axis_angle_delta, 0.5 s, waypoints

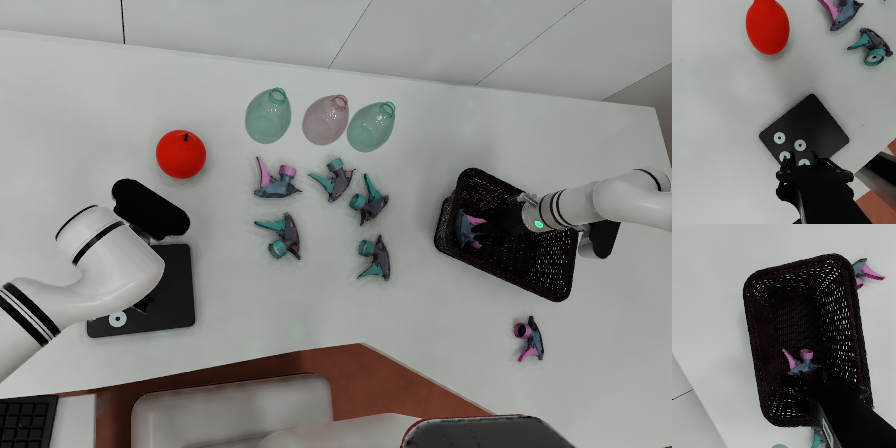R 353 -394 95, 11 -3 -99, -85 52 -11, 40. L 265 247 52, 0 0 -100, -57 -82 -1, 33. Camera 158 207 861, 24 -35 -91, -10 -94 34

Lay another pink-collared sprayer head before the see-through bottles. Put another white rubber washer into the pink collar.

right position: -0.9 -2.5 -4.1; rotation: 0.48 0.87 0.03 7.0; gripper: 4.1
left position: 0.8 -0.7 -2.8; rotation: -0.60 0.21 -0.77 0.2; gripper: 3.2
